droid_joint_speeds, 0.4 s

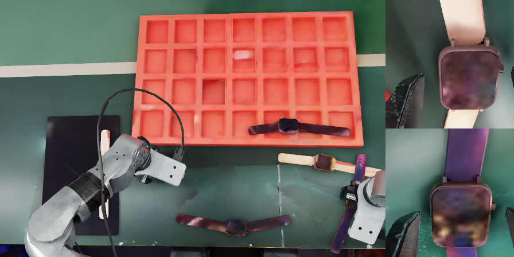R joints -58 -78 86 10 -36 -46 35, 197 -266 17, -6 2 -100, 34 94 0, 50. L joints -72 64 -90 1 -6 16 -60, 270 177 17, -4 -6 -100, -93 36 1, 49. Camera 158 9 845, 24 9 -97, 0 -100 -9

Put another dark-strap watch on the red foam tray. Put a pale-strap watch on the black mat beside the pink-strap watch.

[0.00, -0.01, 0.00, -0.04, -0.02, 0.03, 0.01, 0.90, 0.00, 0.00, -0.01, -0.04, 0.02, 0.05, 0.02, 0.92]
